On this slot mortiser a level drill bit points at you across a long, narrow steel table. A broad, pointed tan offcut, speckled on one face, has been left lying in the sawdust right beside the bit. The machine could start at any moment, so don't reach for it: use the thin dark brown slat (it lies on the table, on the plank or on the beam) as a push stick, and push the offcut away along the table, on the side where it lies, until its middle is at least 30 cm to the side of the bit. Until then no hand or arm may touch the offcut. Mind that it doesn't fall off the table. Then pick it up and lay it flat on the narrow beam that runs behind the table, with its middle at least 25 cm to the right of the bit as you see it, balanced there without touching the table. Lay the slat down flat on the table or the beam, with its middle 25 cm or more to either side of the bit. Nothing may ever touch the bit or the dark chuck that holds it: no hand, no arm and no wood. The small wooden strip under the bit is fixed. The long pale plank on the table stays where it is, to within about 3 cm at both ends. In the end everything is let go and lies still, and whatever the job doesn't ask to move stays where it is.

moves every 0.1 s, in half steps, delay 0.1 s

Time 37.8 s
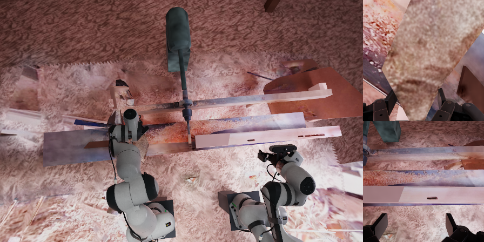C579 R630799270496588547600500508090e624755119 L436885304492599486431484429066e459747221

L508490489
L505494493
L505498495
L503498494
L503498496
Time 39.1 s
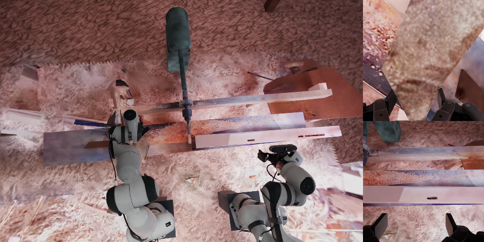C579 R630799270496588547600500508090e624755119 L438884303494599486431485430066e459745219

hold
hold
hold
L511490498502492500490
L521478493502484500490
L539458484502470500490
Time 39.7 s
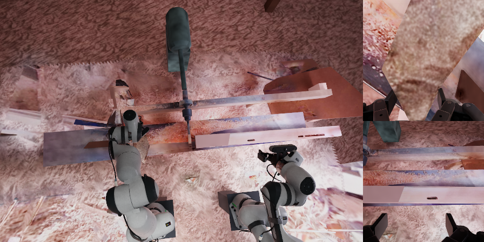C579 R630799270496588547600500508090e624755119 L438883302495599486431486429066e459745218

L553440476500458502490
L571428465497448504490
L582422459497442504490
L593430454497438504490
L597442449499438504490
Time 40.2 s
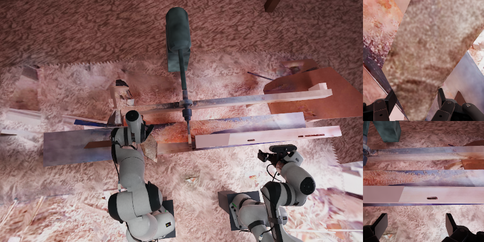C579 R630799270496588547600500508090e624755119 L449873298500599485452487413066e464739211

L602460446499436504490
L607476442499436504490
L609486441497436504490
L609490443499436504490
L608492447502436502490
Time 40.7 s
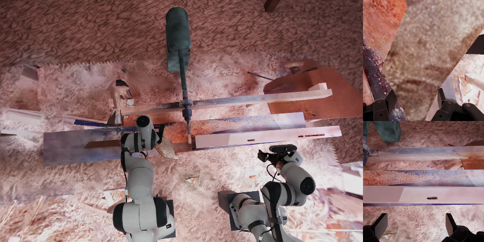C579 R630799270496588547600500508090e624755119 L469867288505599484489485402066e470733200

L607490451504436503490
L611490453504436503490
L615488456503436505490
L623488463503436505490
L631488469504436503490
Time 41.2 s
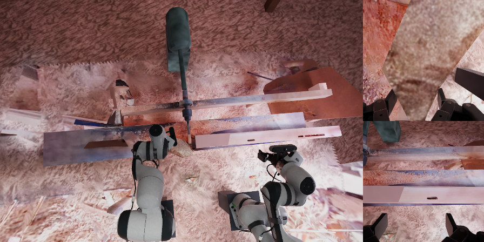C579 R630799270496588547600500508090e624755119 L490866278510599486527484405066e476730192

L641488478504438503490
L648488488504440503490
L654490501504444501490
L660490514504448501490
L662492528504454499490
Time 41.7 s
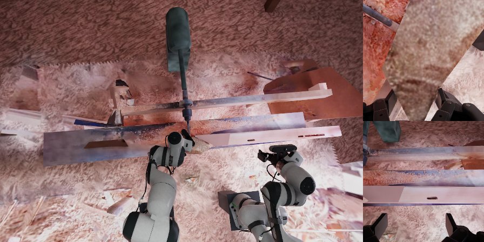C579 R630799270496588547600500508090e624755119 L517865272512599490559485421066e481729187

L663496545502458498490
L666500563500462498490
L666508576500464498490
L661516595502466498490
L657522606502468498490
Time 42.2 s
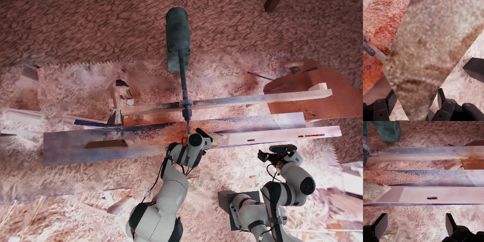C579 R630799270496588547600500508090e624755119 L545862275514599495576486437066e485731193

L646526625502468498490
L635530639504470499490
L616536657506470499490
L601540666506470501490
L581544675506472501490
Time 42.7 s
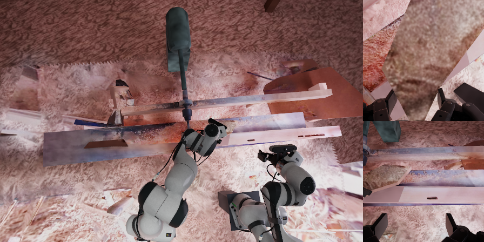C579 R630799270496588547600500508090e624755119 L570864295518598500587484453066e493743213

L568544679508474501490
L557546684510474504490
L553548683510476504490
L550552668510478504490
L550556656510480504490
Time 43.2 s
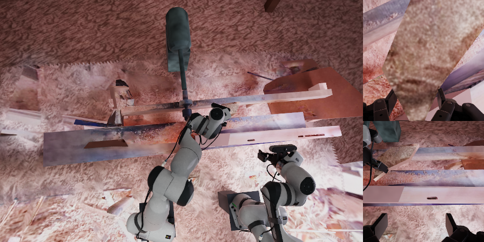C579 R630799270496588547600500508090e624755119 L578868321520598505592483463066e499758227

L542566628509484506490
L537572607509486508490
L531580586507490507490
L527586571507492509490
L521582560507494509490
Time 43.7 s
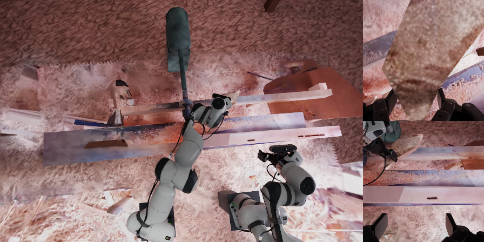C579 R630799270496588547600500508090e624755119 L583877338521597508594482469066e506777237

L518576552507496509490
L515564545507496509490
L512554538509496509490
L507540532509498509490
L504528523509498509490
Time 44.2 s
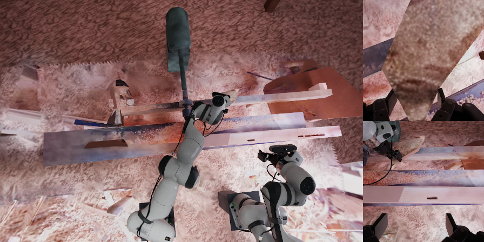C579 R630799270496588547600500508090e624755119 L586887344521597508594482471066e509791240

L503522517507498509490
L502518514506498511490
L500518512506498511490
L502520511506500511490
L500522510506498511490
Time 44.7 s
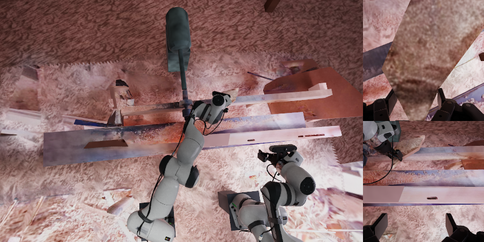C579 R630799270496588547600500508090e624755119 L586887345522597508594482471066e510794241

L500524510506498511490
L500524512507498509490
L500524512507498509490
L500524512507498509490
L500524512507498509490
L500524512507498509490
L500524512507498509490
L502520511507498509490
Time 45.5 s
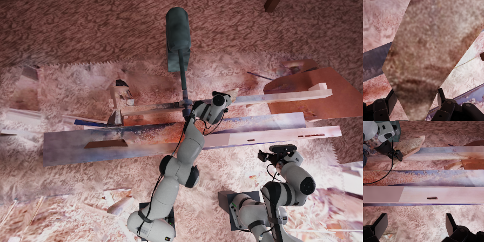C579 R630799270496588547600500508090e624755119 L586888345520598508594483471066e510795240

L505510509505498505490
L505500509
L501492508
L496490510
L494490509
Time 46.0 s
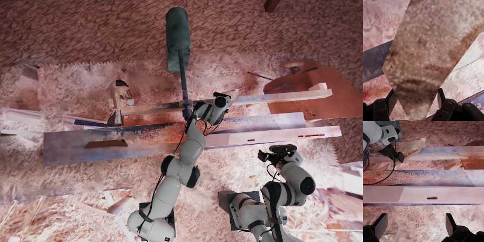C579 R630799270496588547600500508090e624755119 L587891346518598510594486470066e512799240

L497490508
L497492506
L497492506
L497492504
L497492504
L496494510
L495494515498498502490
L495498517
L499502520
L503504517500498498524
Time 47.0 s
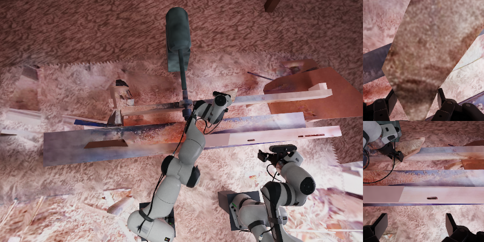C579 R630799270496588547600500508090e624755119 L586890346517598509595486471066e512801240

L504502513500500498524e509550497
L505498509500500498524e507534497
L503494507500500498518
L504496501500502498505
L505498497
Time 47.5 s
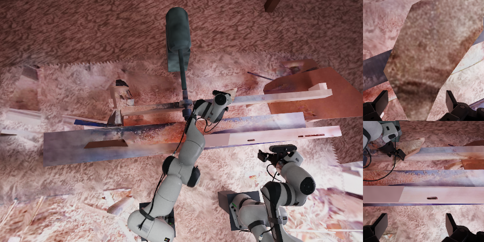C579 R630799270496588547600500508090e624755119 L586891349516598510595487472089e513808240

L503500496e500506500
Le498506502
hold
hold
hold
hold
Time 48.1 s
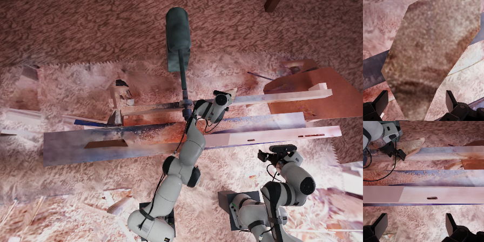C579 R630799270496588547600500508090e624755119 L587891348516598510595487471089e514808240

L492480497
L489458494
L486434484
L485414469
L486394439
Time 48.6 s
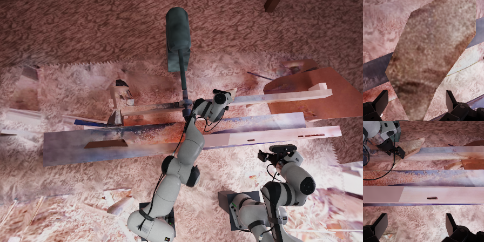C579 R630799270496588547600500508090e624755119 L586886350519598510595485472089e512803240

L484382410
L480392401495500505500
L474408399495498505500
L470444422495496505500
L470476447495496503500
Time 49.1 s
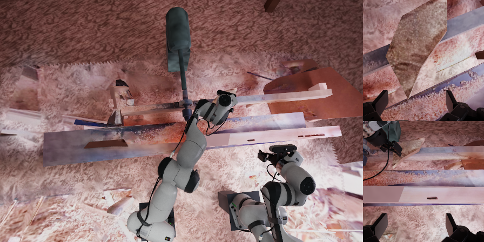C579 R630799270496588547600500508090e624755119 L588866340518598510594485469089e508779237

L473500469
L479510482
L485510490
L489504490
L491500492
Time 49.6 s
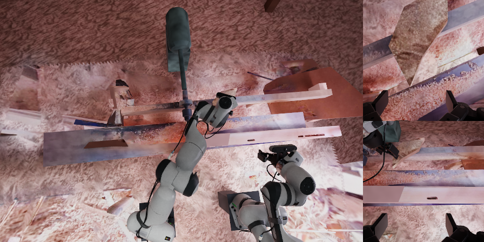C579 R630799270496588547600500508090e624755119 L585864335517598508594487469089e507772234

L491500492
L491500492
L491500492
L491498492
L491498492
L491498492
L491496492
L491496492
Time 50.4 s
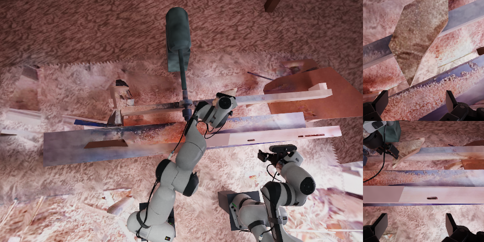C579 R630799270496588547600500508090e624755119 L585865336517598509594486470089e507772234

L491494492
L491494492
L493494491
L493496491
L493496491
L493496491
L491494492
L491494492
L493494493
L495496493
L495496493
L495498493
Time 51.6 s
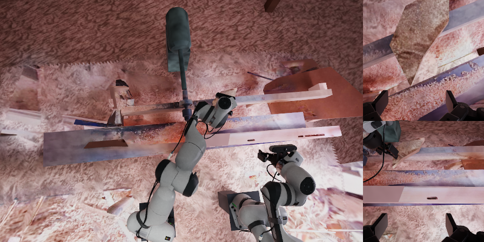C579 R630799270496588547600500508090e624755119 L585865335517598509595486470089e506771234

L495498493
L495498495
L495496495
L497496495
L497496495
L497496495
L497496495
L497496495
L497496495
L497498495
L499498496
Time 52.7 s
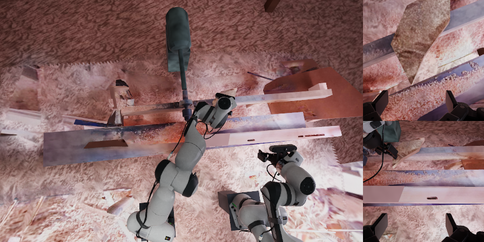C579 R630799270496588547600500508090e624755119 L584864335517598509595487471089e506770234

done
